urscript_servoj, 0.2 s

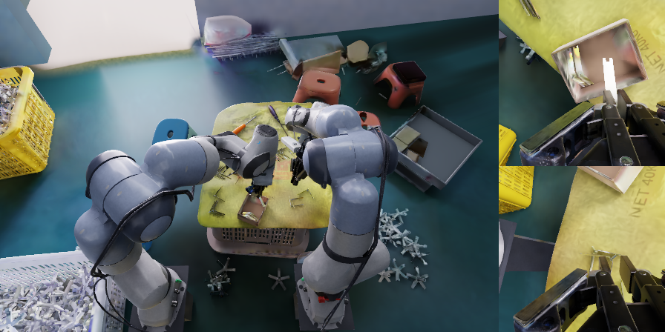R joints 16 22 -17 -120 22 101 66, 399 -231 95, -60 30 -74, 80 27 -53, 18. L joints -45 6 -3 -129 -6 127 93, 318 -72 147, -15 5 -99, 67 -73 -14, 10. Camera -190 -26 1188, 52 -1 -85, -2 -100 0
servoj([0.2850, 0.3810, -0.2932, -2.0979, 0.3855, 1.7587, 1.1437]) # right
rq_move(202) # right
servoj([-0.7830, 0.1123, -0.0554, -2.2559, -0.1031, 2.2243, 1.6236]) # left
rq_move(225) # left

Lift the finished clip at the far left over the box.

servoj([0.3785, 0.1816, -0.3858, -2.3434, 0.2885, 2.0087, 1.6617]) # right
rq_move(214) # right
servoj([-0.7548, 0.2150, -0.0545, -2.1429, -0.1345, 2.1091, 1.7546]) # left
rq_move(255) # left
